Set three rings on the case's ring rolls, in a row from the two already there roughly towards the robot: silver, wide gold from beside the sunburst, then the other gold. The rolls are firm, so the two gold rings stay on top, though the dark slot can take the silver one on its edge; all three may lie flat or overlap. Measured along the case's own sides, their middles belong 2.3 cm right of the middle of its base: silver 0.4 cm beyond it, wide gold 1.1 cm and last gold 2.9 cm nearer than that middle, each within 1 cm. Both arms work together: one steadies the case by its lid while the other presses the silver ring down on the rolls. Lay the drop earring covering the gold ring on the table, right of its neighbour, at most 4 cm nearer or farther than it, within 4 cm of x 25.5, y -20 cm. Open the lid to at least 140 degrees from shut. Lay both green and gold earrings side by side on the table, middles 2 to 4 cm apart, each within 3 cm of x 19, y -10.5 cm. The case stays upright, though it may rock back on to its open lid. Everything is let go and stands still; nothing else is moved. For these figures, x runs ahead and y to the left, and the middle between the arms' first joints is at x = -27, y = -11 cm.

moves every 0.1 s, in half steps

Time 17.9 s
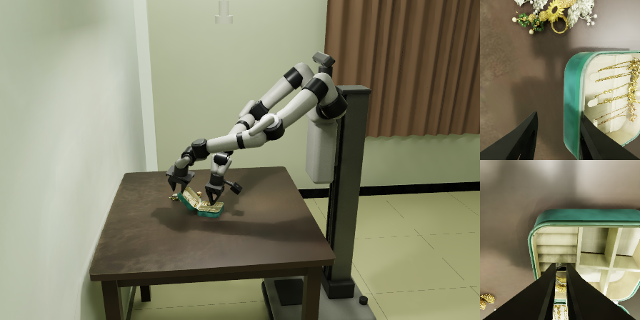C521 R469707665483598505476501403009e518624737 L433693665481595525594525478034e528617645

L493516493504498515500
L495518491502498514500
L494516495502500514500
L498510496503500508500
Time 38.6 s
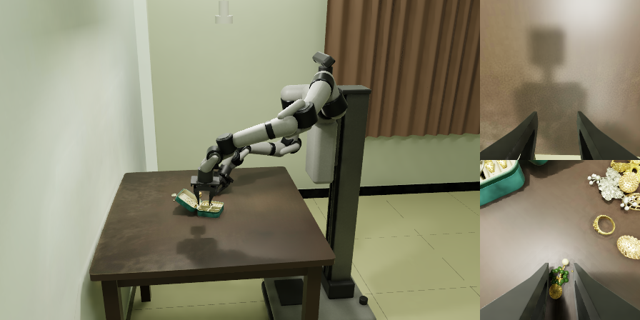C521 R466711699458569441423508564025e561672767 L464683614493600503600507507034e552598617

R500498502500500500506
hold
R496478502
R494456499
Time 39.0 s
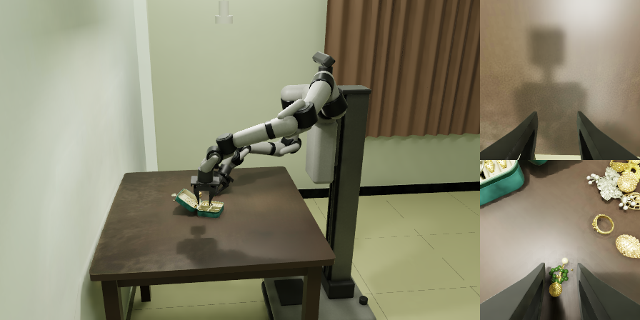C521 R466710699458570442424507564028e559672766 L464683614493600503600507507034e552598617

R451448487504512500500
R414456473508522499500
R384468457510536497500
R371468448513542495500
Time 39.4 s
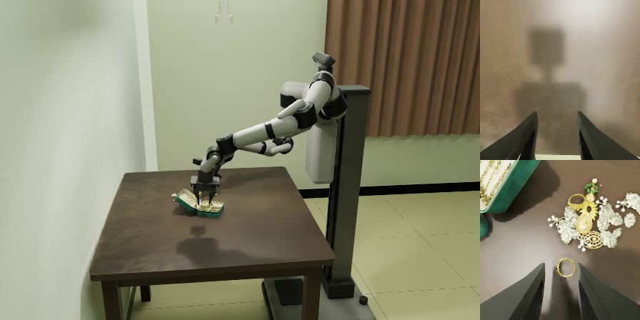C521 R450705695451575456436503577028e547668753 L464683614493600503600507507034e552598617

R377474451511540493500
R379468463509538495500
R405476470504526500500
R431486465500512500500
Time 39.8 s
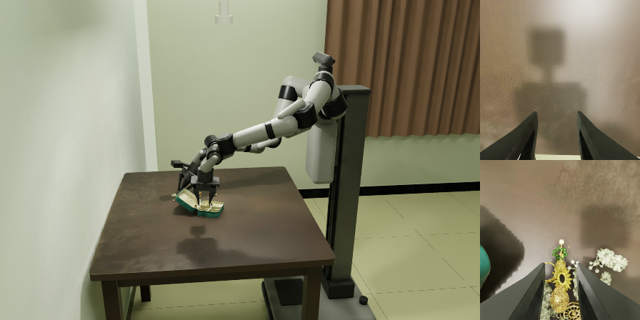C521 R430704688446579472454499589028e532654732 L464683614493600503600507507034e552598617

R464502482
R486514499
R496516502
R499520506
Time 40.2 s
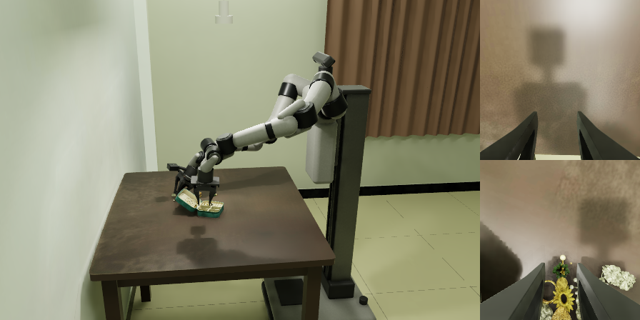C521 R427707687446580473454499589028e528649729 L464683614493600503600507507034e552598617

R496506504
R496498504
R496494504
R496494504
R496496504
R496496504
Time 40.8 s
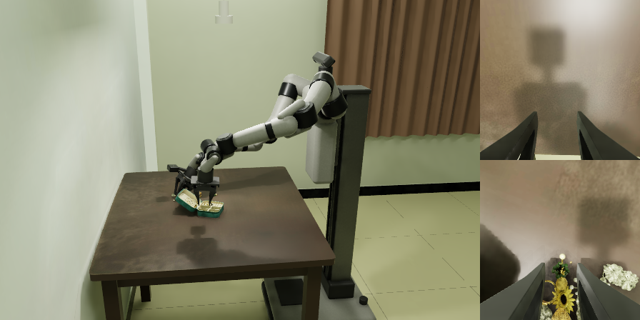C521 R427708687446580473455499589028e528649729 L464683614493600503600507507034e552598617

R496496504
hold
hold
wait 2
R500504498
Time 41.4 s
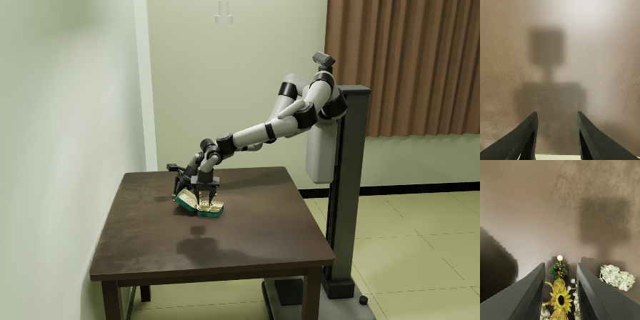C521 R427707687446580473455499589028e528648729 L464683614493600503600507507034e552598617

R500508496
R503512494
R502512496
R502512498
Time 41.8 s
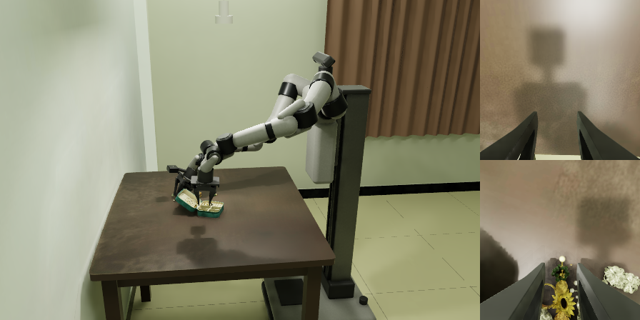C521 R427709687445579473455499589028e528648729 L464683614493600503600507507034e552598617

R502514498
R500510500
R500510498
R498508498
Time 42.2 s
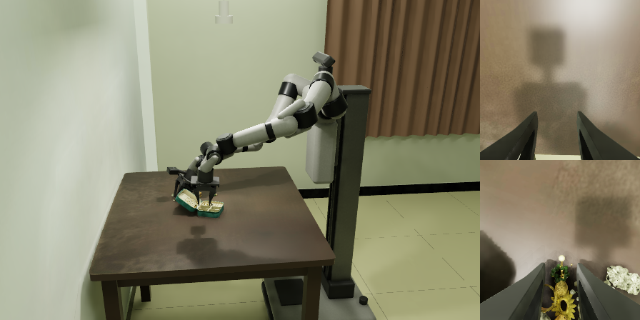C521 R427711687446579473455499590028e528647728 L464683614493600503600507507034e552598617

R500512498
R502510500
R502510500
R502512500
